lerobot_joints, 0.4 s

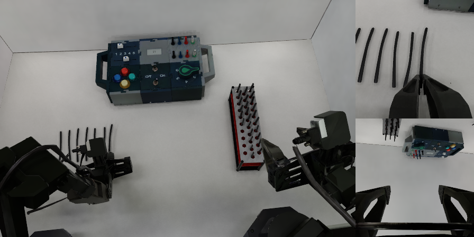R joints 31 -72 46 -17 63 20, 168 -247 385, 79 22 -57, -23 97 6, 71. L joints -43 26 61 -50 -46 1, 298 163 32, 74 4 -68, 7 -100 1, 3. Camera -31 -39 931, 43 -2 -90, -9 -100 -2
{"right_j1.pos": 31.2, "right_j2.pos": -72.4, "right_j3.pos": 46.5, "right_j4.pos": -16.6, "right_j5.pos": 63.2, "right_j6.pos": 20.5, "right_grip.pos": 100, "left_j1.pos": -43.0, "left_j2.pos": 26.2, "left_j3.pos": 60.8, "left_j4.pos": -49.7, "left_j5.pos": -45.8, "left_j6.pos": 1.3, "left_grip.pos": 4}

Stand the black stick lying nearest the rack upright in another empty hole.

{"right_j1.pos": 31.2, "right_j2.pos": -72.4, "right_j3.pos": 46.5, "right_j4.pos": -16.6, "right_j5.pos": 63.2, "right_j6.pos": 20.5, "right_grip.pos": 100, "left_j1.pos": -39.9, "left_j2.pos": 13.8, "left_j3.pos": 60.2, "left_j4.pos": -49.6, "left_j5.pos": -32.0, "left_j6.pos": -1.2, "left_grip.pos": 0}
